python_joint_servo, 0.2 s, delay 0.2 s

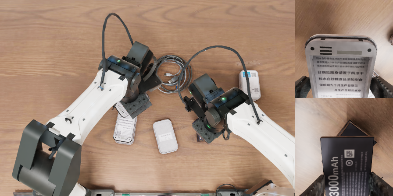R joints 32 85 54 -58 2 -8, 207 -131 80, 2 -4 -100, 64 -77 4, 47. L joints -28 100 72 -58 0 26, 291 98 98, 7 -3 -100, -81 -59 -4, 60. Camera 26 38 890, 33 2 -95, 0 -100 -2
right.servo_j([0.562, 1.491, 0.938, -1.015, 0.029, -0.144])
right.gripper.move(0.047)
left.servo_j([-0.489, 1.738, 1.263, -1.013, 0.008, 0.455])
left.gripper.move(0.060)

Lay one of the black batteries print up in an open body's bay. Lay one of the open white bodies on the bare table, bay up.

right.servo_j([0.542, 1.539, 1.024, -1.073, -0.011, -0.457])
right.gripper.move(0.037)
left.servo_j([-0.446, 1.927, 1.458, -1.037, 0.009, 1.189])
left.gripper.move(0.050)
